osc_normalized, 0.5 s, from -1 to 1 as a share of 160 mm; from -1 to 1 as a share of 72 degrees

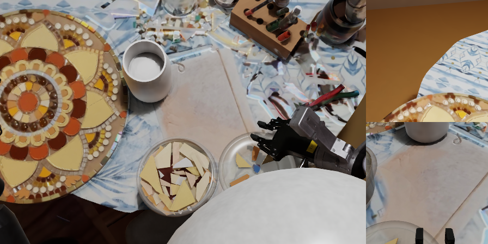R 184 -197 64, 73 41 -55, 43 -90 -10, 25. L 563 233 178, 79 -12 -60, -14 -99 1, 69. Camera 165 15 1019, 13 -9 -99, -56 -83 0

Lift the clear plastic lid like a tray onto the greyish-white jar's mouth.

[-0.623, 0.146, 0.019, 0.393, 0.074, -0.137, 0.31, 0.000, 0.000, 0.000, 0.000, 0.000, 0.000, -1.00]
